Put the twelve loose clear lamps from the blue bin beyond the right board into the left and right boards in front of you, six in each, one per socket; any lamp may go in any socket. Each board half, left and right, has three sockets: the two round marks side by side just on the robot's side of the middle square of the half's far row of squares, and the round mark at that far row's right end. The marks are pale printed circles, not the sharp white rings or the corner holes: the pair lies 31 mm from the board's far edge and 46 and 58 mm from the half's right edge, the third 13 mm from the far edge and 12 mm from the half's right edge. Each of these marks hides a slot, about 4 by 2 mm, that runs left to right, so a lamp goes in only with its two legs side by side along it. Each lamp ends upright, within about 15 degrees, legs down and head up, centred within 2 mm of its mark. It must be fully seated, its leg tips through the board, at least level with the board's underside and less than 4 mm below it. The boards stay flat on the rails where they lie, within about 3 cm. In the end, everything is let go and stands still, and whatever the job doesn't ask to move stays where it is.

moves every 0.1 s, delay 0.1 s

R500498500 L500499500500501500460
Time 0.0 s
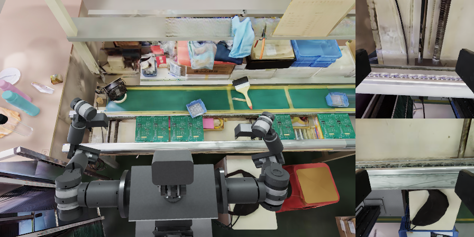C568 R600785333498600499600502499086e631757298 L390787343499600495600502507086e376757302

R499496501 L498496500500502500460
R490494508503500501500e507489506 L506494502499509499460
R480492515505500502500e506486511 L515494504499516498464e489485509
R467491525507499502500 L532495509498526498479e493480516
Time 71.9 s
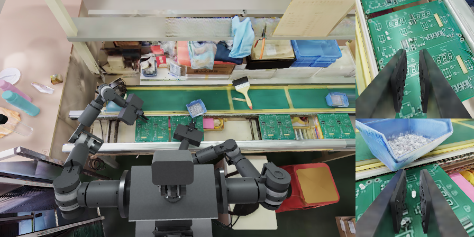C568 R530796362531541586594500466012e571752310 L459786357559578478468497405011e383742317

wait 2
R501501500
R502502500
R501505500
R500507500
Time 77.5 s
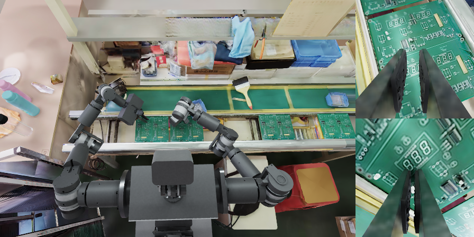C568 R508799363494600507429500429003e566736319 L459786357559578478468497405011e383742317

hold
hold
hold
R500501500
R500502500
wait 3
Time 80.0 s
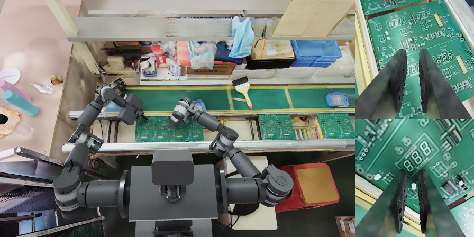C568 R508799363494600506429500429010e567735320 L459786357559578478468497405011e383742317

R500485501502488500500
R507482506505473498500
R513481509508460497500e522492511
R518481512509455496490e526493512
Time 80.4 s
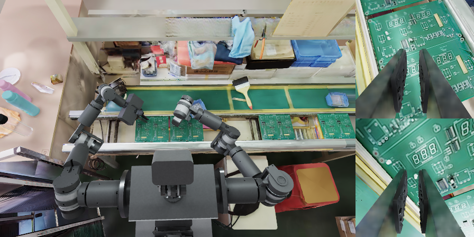C568 R510791365492599511462507408010e571733322 L459786357559578478468497405011e383742317

R520482514509452495490
R519483515509452494500
R519483515509453494500
R520483514510452493512
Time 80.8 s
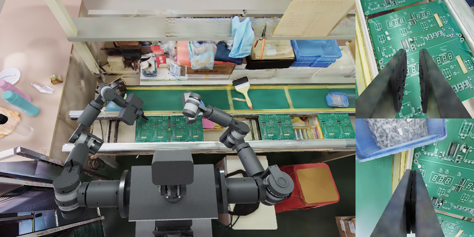C568 R518784371490598517535520409000e581730326 L459786357559578478468497405011e383742317

R520483514511452492512e518503501
R519482514511453491507e514504500
R518483513510454490500
R515494512511454489500
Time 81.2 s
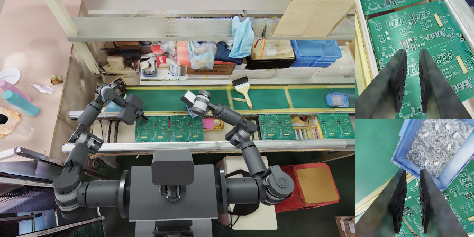C568 R526777377487596524589522461012e589731327 L459786357559578478468497405011e383742317

R511505511512453488500
R503524506511456488500e506524491
R496537503510460488500e500534486
R493534499508470491500
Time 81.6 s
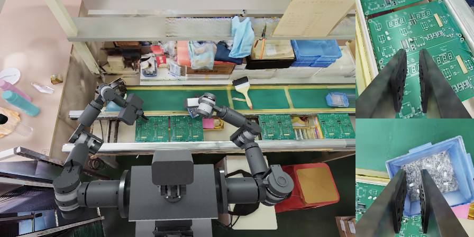C568 R527785380485594531596506529012e594735326 L459786357559578478468497405011e383742317

R495523500506480494500
R498513500503490497500
R500507500e493513493
R500503500e492511494
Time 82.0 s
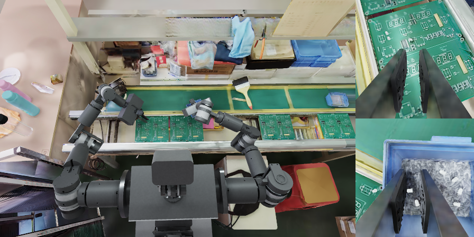C568 R526791380483593534589499546012e594740323 L459786357559578478468497405011e383742317

R499502499
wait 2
R501501498
R501502496
R500505497
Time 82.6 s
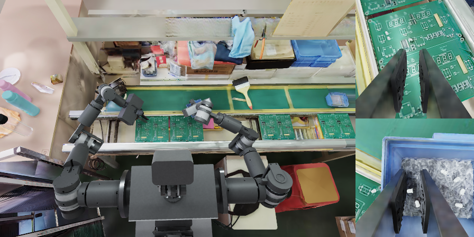C568 R526792379483593533589499546012e593743321 L459786357559578478468497405011e383742317

R500506499e494509495
R500504500e494507496
hold
hold
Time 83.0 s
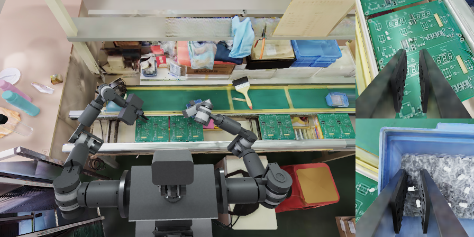C568 R526793379483593534589499546012e593745320 L459786357559578478468497405011e383742317

hold
R500500500500500500495
R500500500500500500495
R500500500500500500495
R500500500499500500495
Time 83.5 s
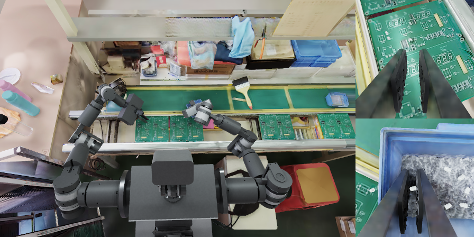C568 R526793379483593534589499546005e593745320 L459786357559578478468497405011e383742317

R500500500500500500495
R501500500500500500495
R501500500500500500508
hold
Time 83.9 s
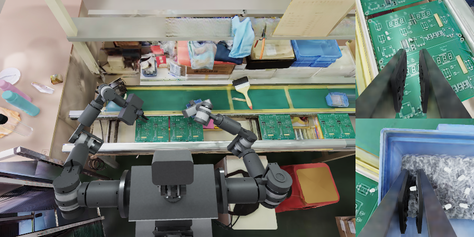C568 R526793379483593533589499546005e593745320 L459786357559578478468497405011e383742317

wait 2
R500499500
R500497500
R500489500500501500500
R500481500500502500500
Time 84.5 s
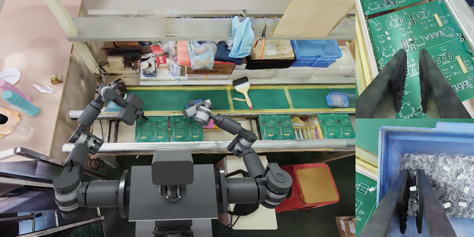C568 R527792379484593533589499545005e591744321 L459786357559578478468497405011e383742317

R498465495500506500500e485490506
R497453490499509500500e479486507
R491479472499513500500
R487508457500517500500
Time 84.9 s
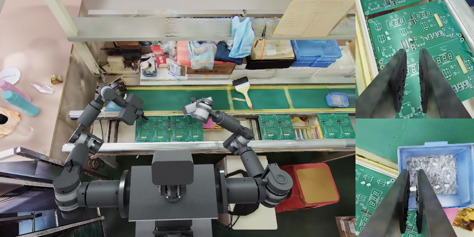C568 R525779374489593535595499532005e586743321 L459786357559578478468497405011e383742317

R487526451500516500500
R487531453501516500500
R488532457501516500500
R488531460501515500500
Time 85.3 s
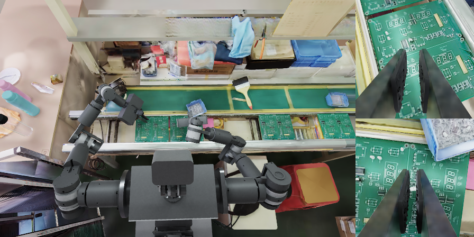C568 R520791354498593537600499507005e579752313 L459786357559578478468497405011e383742317

R492524480501513500500e492506492
R496517498501512500500e497496503
R500510504501507500500
R499506501
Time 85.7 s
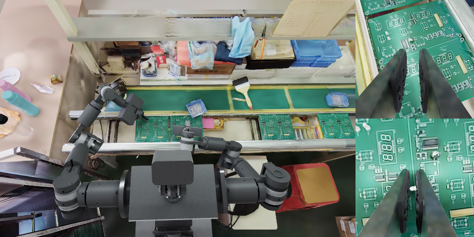C568 R519799349504592539600499490005e576755309 L459786357559578478468497405011e383742317

R499502500
Re502497504
Re502497504
hold
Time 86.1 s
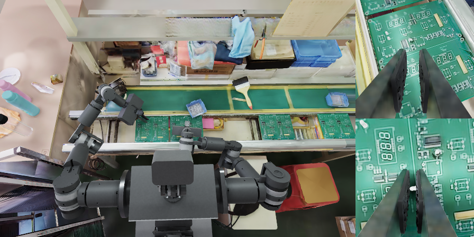C568 R518799349504592539600500491005e576755310 L459786357559578478468497405011e383742317

hold
hold
R500500500500500500514
R500500500500500500507
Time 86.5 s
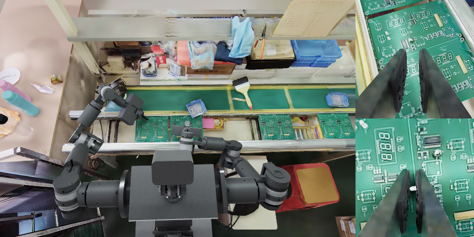C568 R518799349504592539600500491014e576754310 L459786357559578478468497405011e383742317

hold
hold
hold
hold
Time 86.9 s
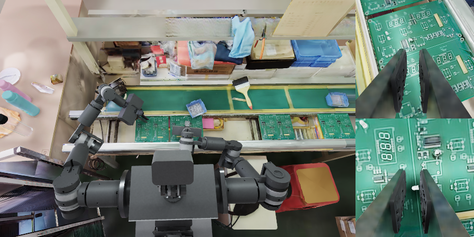C568 R518799349504592539600500491012e576753311 L459786357559578478468497405011e383742316

hold
R500498500 L500499500
R499496500 L500497500
R500489503499498500500 L512497498500497497500
R500482504499495499500e503484514 L523499496500495494500
R508473521497488499500e514475524 L539505492500493491500
R517467538495481498500 L551509489500490489500
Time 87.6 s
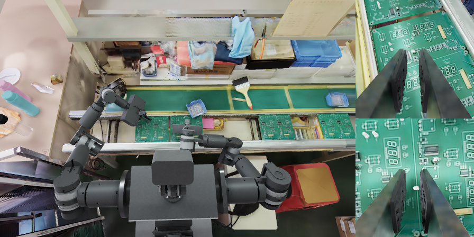C568 R519792353501593536600498501012e579748316 L468786356566573482474500403011e385748313

R521463546496479499500 L557511487499490488500
R521461548496477499500 L558511488498491488500
R519488542496473499500 L559511488498491488500
R516515535495469500500e520500502 L559510487498491487500e532531472
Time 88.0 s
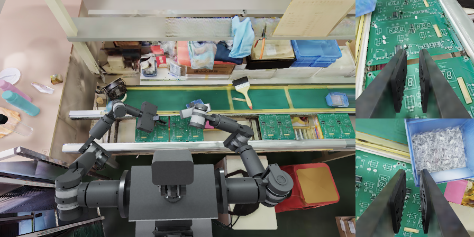C568 R526780372491595529592497538012e587738324 L493790352580560492489502401011e393760304

R510529518496478501500e511513494 L558511487498492487500e533528471
R502532504498487501500 L557511488497492487500
R500522500500493500500 L543509490497494489500
R500510500 L530508493498496492500
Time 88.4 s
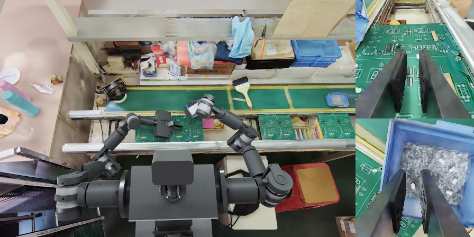C568 R529792377485596522580499559012e592740323 L516794347590543500500500400011e404769295

R500503500 L515507497499498496500
L503506499e494499503
L500502500e491498505
hold
